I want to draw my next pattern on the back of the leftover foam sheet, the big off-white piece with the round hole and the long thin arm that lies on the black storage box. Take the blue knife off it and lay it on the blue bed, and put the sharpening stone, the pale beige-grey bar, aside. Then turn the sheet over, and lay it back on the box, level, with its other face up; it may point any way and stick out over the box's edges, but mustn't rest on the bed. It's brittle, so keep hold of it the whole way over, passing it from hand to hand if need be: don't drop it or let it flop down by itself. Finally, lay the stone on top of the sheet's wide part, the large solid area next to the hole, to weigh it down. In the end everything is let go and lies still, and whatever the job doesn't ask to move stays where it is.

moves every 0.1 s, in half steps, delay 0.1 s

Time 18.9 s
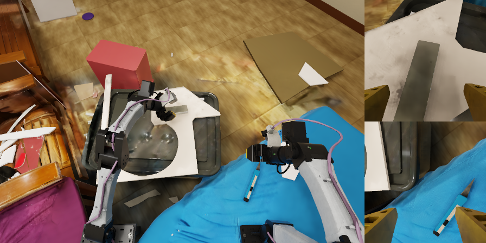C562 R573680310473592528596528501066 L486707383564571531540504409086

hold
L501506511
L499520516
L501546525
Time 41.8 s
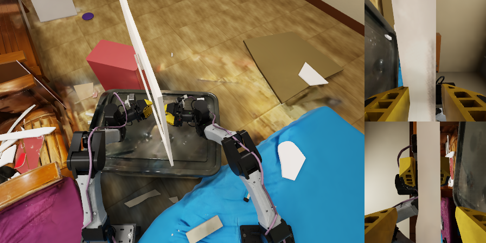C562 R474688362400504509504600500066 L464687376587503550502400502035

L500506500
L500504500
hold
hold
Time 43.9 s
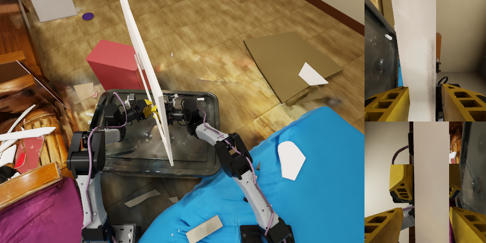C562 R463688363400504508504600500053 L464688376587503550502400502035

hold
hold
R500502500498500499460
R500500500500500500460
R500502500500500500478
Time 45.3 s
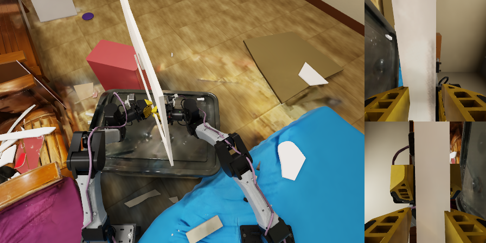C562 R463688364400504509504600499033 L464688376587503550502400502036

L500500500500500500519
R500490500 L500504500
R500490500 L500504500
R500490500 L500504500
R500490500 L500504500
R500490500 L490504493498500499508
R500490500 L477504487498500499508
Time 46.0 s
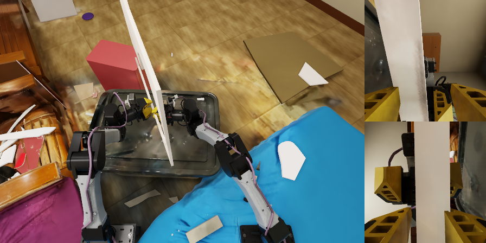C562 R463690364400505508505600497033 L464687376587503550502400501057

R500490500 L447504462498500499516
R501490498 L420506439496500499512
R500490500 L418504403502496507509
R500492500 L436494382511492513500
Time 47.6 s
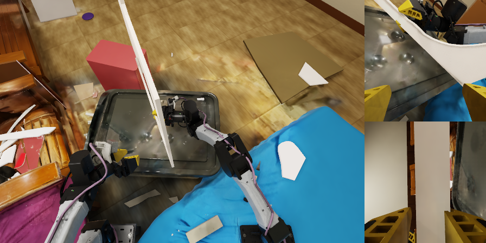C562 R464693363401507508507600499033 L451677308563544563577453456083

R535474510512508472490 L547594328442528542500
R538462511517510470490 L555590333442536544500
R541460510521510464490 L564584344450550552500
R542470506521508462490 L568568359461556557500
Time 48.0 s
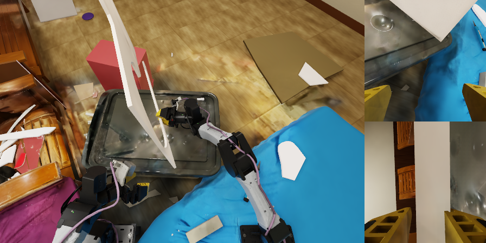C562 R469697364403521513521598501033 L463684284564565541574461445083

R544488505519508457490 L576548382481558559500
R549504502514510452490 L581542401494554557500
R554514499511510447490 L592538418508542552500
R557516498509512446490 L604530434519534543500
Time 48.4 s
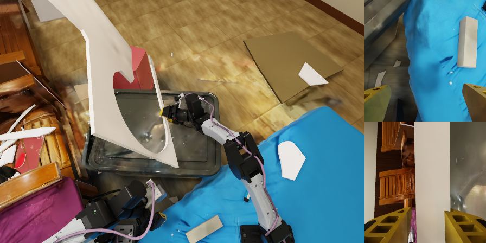C562 R474697366410538521541591510033 L481690261555583508553473420083

R559512496510510445490 L621522448527520531500
R559506498510510445490 L629516456531510522500
R557500498509510446490 L626522466532500513500
R552492500511510447490 L618532474529494508500
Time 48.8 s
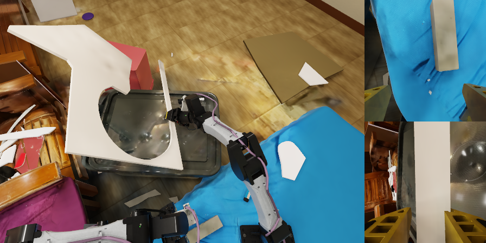C562 R484707366428564528568572510033 L505693246541591508536491407083

R549484504513510449490 L588550490523488507500
R546480505512510451490 L564562502517488505500
R539480501511508453490 L535556510513488506500
R536484498509508453490 L519546514509490505500
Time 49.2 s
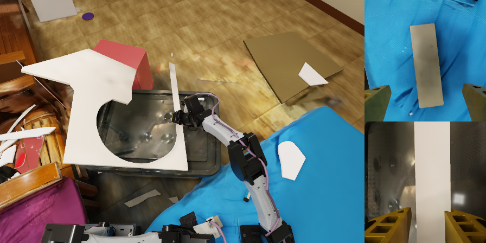C562 R493713368450579535586550510033 L519701243540590516538500408083

R534494497507508454490 L507528510505492504500
R534504497505508456490 L500520508505494506500
R532520497502510457490 L493518508504496507500
R533542493498510458490 L490520507504496509500
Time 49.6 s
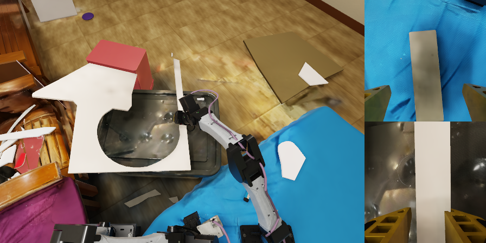C562 R497711369468585542595530511033 L521702244542589518540500408083

R531562488493510460490 L486522506504498509500
R528570483490510462490 L486522506503498511500
R521562483490508468490 L486520506504498509500
R513548485493506473490 L486514504502498509500
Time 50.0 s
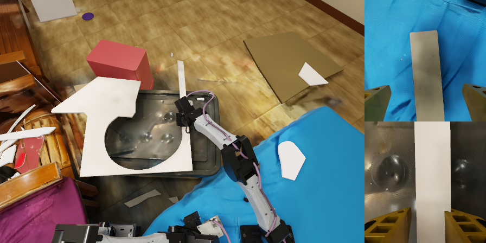C562 R502720369490589544599508508033 L521703244540590519540501409083

R506532487495506482490 L489508503500498506500
R501522490495506488490 L491506502
R499516489493506494490 L494504500
R497514489495506496490 L496502501
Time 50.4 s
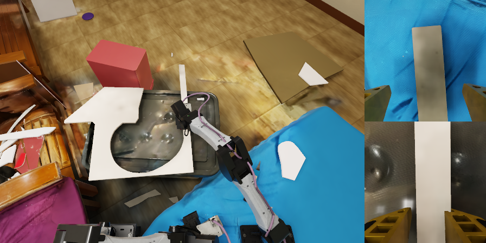C562 R503724369498590544600498508033 L520704245538590520541503409083

R497512489494504500490
R496510486493504502490
R496510486491504502490
R496512486491504502490
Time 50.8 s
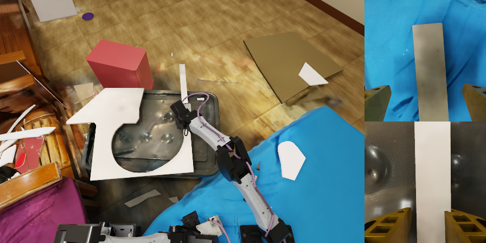C562 R504724369499589545600497508033 L520704245537591520541503409083

R494512486491504502490
R496510486493504502490
R495506488494504505490
R496502493496504505490
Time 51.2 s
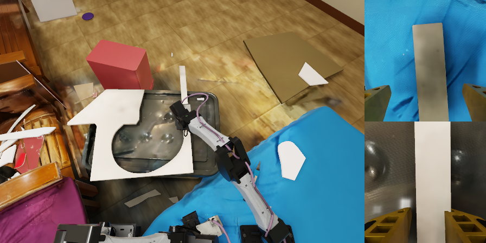C562 R503725368501590543600496508033 L520704245537591520541503409083

R497500497
hold
hold
hold
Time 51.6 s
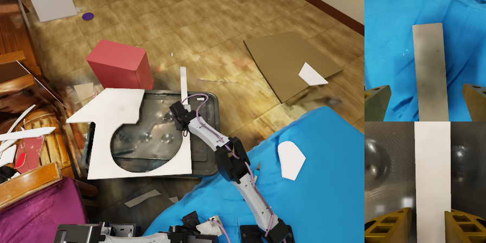C562 R503725367499591542600498506033 L520704245537591520541503409083

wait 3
R502502501 L506510500
R502504501 L510518501501498498500
R502510501501500496490 L518540503501494498500
R502514501 L524556505501492498500
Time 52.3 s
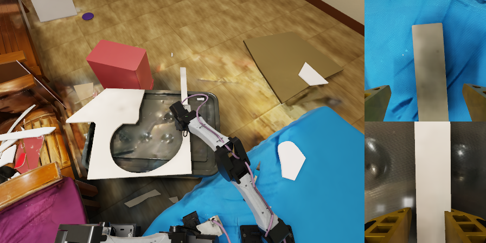C562 R503726367499591541600498506033 L520706245537591520542503409083

R501518502502500494490 L523558509501492498500
R501524502502500492490 L521550508501494498500
R501524502502500492490 L515532506501496496500
R499520504504498495490 L509520505
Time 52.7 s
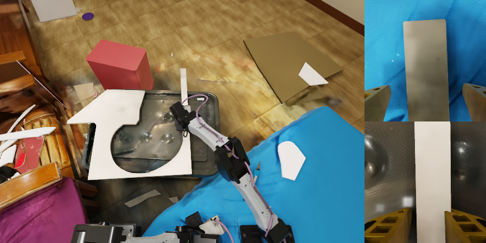C562 R503727367500591541600497506033 L523714245536591520544503410083

R498508506 L505512506503498497493
R501506504 L501510504502498499493
R501506504 L496512505502498501495
R501508504 L494512505
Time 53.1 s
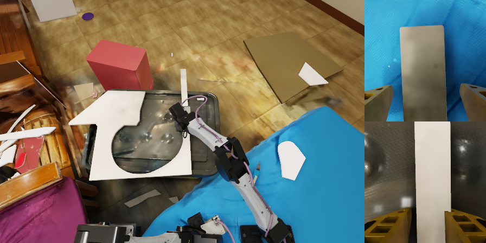C562 R503728367501591542600496506033 L525714245538590520544502410076

R501508504 L494512505
R501508502 L493512504
R502508501 L493510504501498502488
R502506499 L493506502502500501488
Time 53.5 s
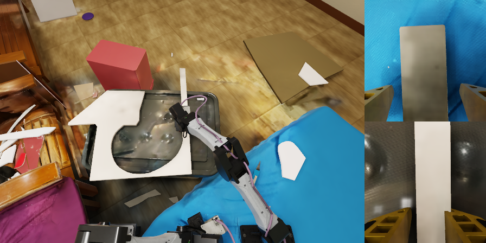C562 R503729368501591542600496507033 L524715245537590521544502410071

L498502501500500500493
hold
hold
hold
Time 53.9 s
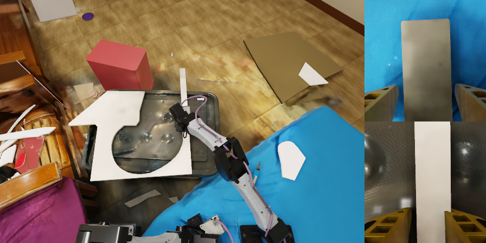C562 R503729368501590543600496507033 L524716245537591521545503411065

R501502496499500498524 L502498501500500500460
R501502496499500498524 L500498500500500500460
R501502496499500498520 L499498502500500500476
R506502495 L500498500500500500477
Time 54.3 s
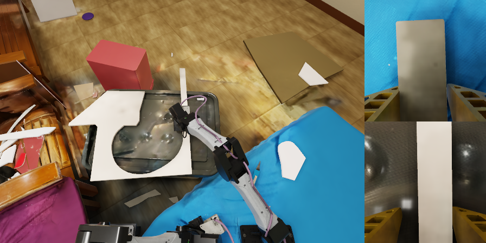C562 R502729368500590544600497507056 L524716245537591521545503411046

R507502496 L500498500500500500477
R507502496 L500498500500500500477
R507502496
R505502497
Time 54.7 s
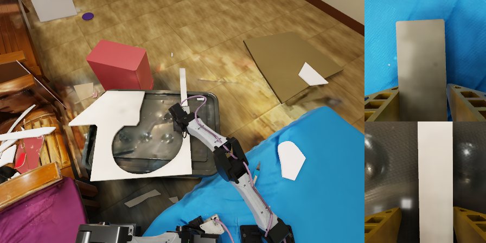C562 R502729368500590543600496507056 L524716245537591521545503411046

R505504497
R504492499 L498484499
R502482499 L494472500
R506454495 L485440500
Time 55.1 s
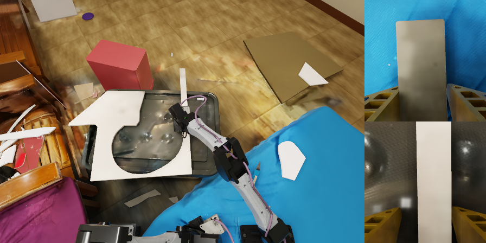C562 R503728367501591542600495507056 L523716245537591521545503411047

R507428490 L480406498
R527398470502502501510 L488398499
R544364455505502504510 L505398497501500488490
R572342439507502506509 L516426496499500487490
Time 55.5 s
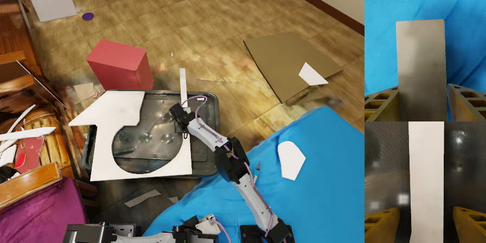C562 R507725361505593537599492507066 L518707245532592521544505411047

R588334442510504509500 L515450498501500490490
R603350440510504509505 L515464498501500490490
R619372441508504509500 L521464498499500487490
R627388435505502506506 L526462497500500485490
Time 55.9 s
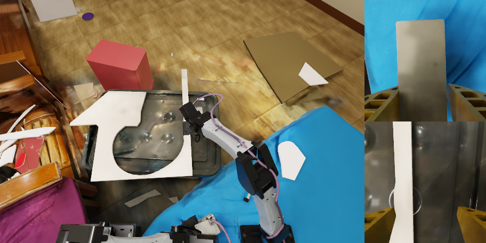C562 R520705350505593538600493505071 L517706245531593521544506411047

R625392428503498505500 L528462498500500485490
R620392422501496504506 L526464497500500485490
R622394417 L521470498499500487490
R624400411497496503505 L513482499500500492490
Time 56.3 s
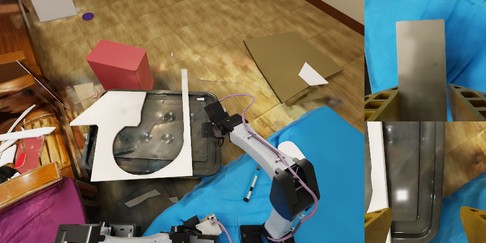C562 R541690340504592538600495501078 L519703245534592521545504411047

R628406404496496501500 L508494500
R616418407494494500505 L506500500
R606428408492494500500 L506500500
R574452425492492500500 L506500500
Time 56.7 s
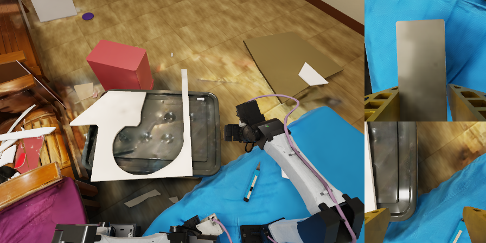C562 R561674329504592539600496498083 L519701245536591521545503411047

R551472440492490500500 L504502501
R522488459494490500500
R508494471496490501500 L499504502
R502494480499492502500 L500504500
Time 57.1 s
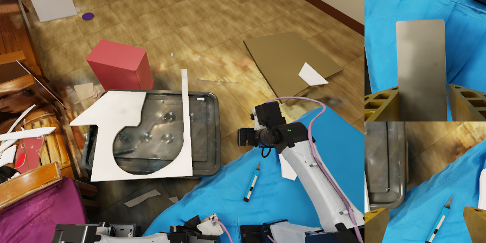C562 R569669323505594535600495499084 L520700245537591521545502411047

R501492484501494502500 L498504499
R502492486 L498504501
R501490488 L498504501
R503492488 L498504501
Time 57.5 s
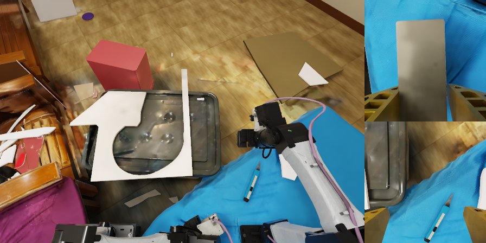C562 R569669321504594534600495501084 L520700245537590521545502411047

R500496492 L498504499
R499500496 L498504499
L498504499
L498504501
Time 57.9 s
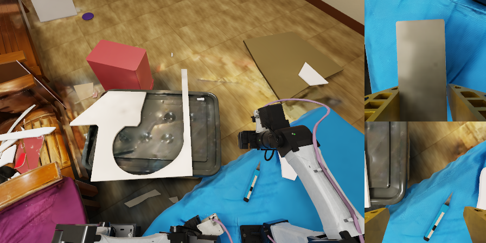C562 R570668320503593535600496502084 L520700246537590521545503411047

L498504501
L498504499
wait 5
L491500518500498500490
L482500534500494500490
L459500576500490500490
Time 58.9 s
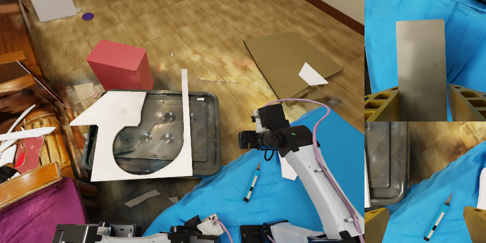C562 R569668320503593535600496502084 L520701247536591522546503411047

L436498613500484500490
L418492639500484500490
L419486643499486496490
L422486640499490496490
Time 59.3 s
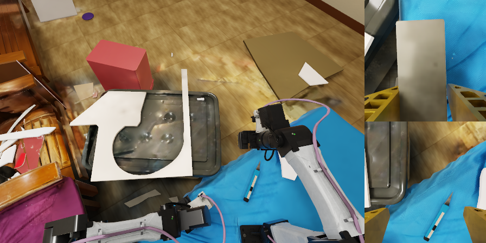C562 R569668320503593535600496502084 L508701270531591528560505420047

L424490634497492495490
L425494630497494495490
L425494628497494495490
L428494627498496493490
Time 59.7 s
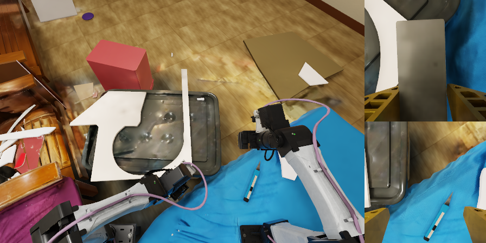C562 R569668320503593535600496502084 L493701295526591532571504430047

L431494630500496494490
L436492634500496492490
L435490637500494492490
L433490637500494492490
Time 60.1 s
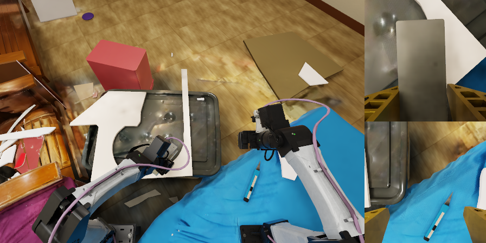C562 R569668320503593535600496502084 L477702318520592534580505440047

L428494633500492492490
L422498625500492492490
L416502619498490493490
L409504613498490493490
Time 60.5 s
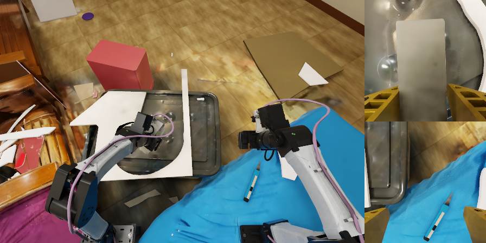C562 R569668320503593535600496502084 L464702340517591538586506449047

L405506612498488493490
L399508606498486491490
L391510602496486491490
L389512597496484491490
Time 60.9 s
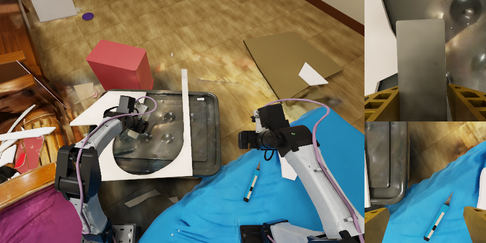C562 R569668320503594535600496502084 L442705363511591541593506463047

L387514596496484491490
L394514592496488491490
L402516586496490491490
L419518570495498490490
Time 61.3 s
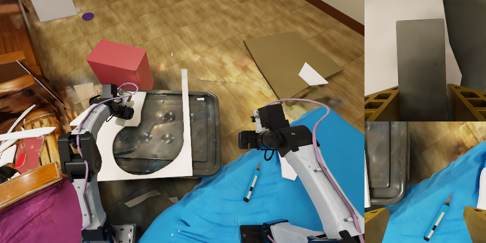C562 R569668320503594535600496502084 L420708382504590543597507476047

L431520557495504490490
L457532533493508490490
L479544515493510488490
L502554494491510487490
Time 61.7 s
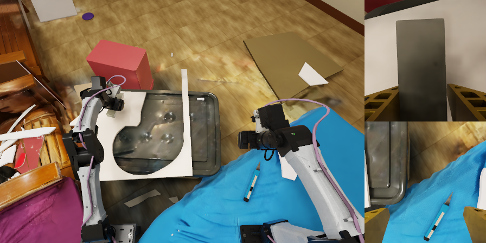C562 R569668320503594535600496502084 L407713392502590544598508479047

L517556490493512488490
L521540493497510489490
L520528497501510490490
L518516503503508490490
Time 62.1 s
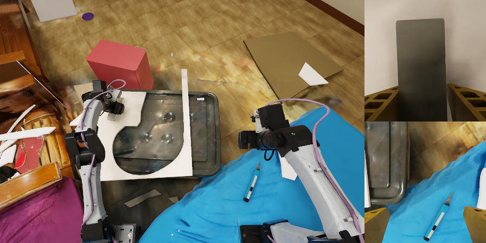C562 R569668320503594535600496502084 L407720390504592539597505478047

L517508505505508491490
L517502505505508489490
L518502503503508490490
L518500501503508490490
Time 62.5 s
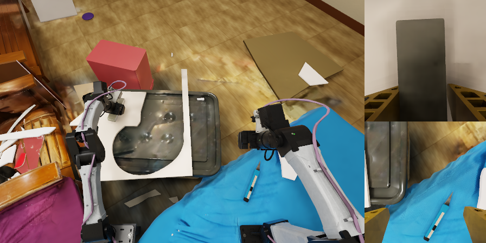C562 R569668320503594535600496502084 L407721391504592540597506478047

L518500501503508490490
L516500501503508490490
L513498499502506492490
L507496498
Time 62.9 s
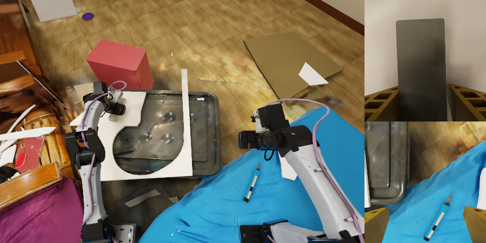C562 R569668320503594535600496502084 L409722391508591541597503475047

L503496497
L501494496
L501494498
L499494498
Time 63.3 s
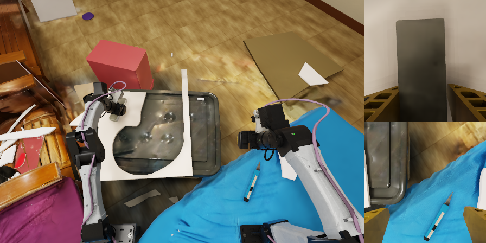C562 R569668320503594535600496502084 L410722391510591541597502474047

L499494498
L499494498
L499494498
L499494498
L499494498
L501494498
L499494498
L499496498
L499496498
L498496499
L498496499
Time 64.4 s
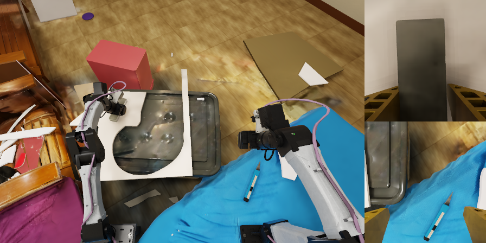C562 R569668320503594535600496502084 L410722391510591541596501474047

L500496500
L498496499499498502537
L499496502499498502537
L499498502499498502529
L498508501
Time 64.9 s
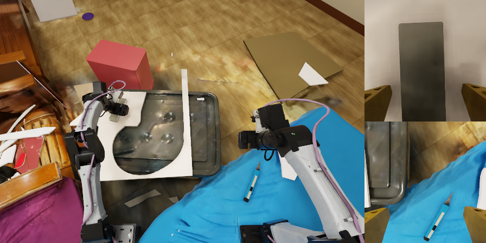C562 R569668320503594535600496502084 L410719391510590542596501474082

L499516498
L499518496
L499518498
L499508496
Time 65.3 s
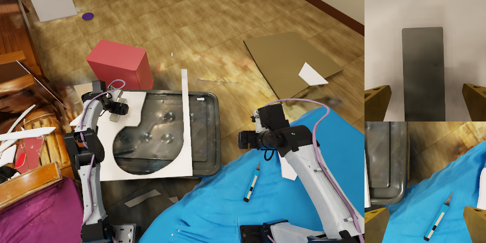C562 R569668320503594535600496502084 L410719391510590542597501474082

L499500496
L500476492498500501510
L503450490498500499510
L505418476500502500508
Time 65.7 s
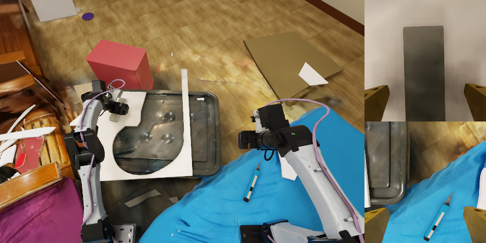C562 R569668320503594535600496502084 L410718391509591541597501475089

L505390462
L509378426
L512384399
L515406375
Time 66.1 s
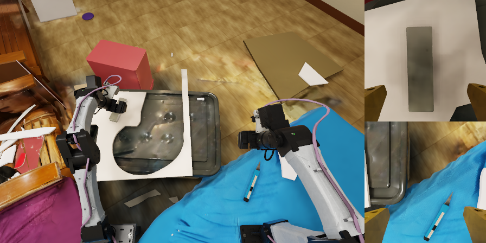C562 R569668320503594535600496502084 L411703383510591540597501475093

L513418377
L511428374
L509428376
L509434388
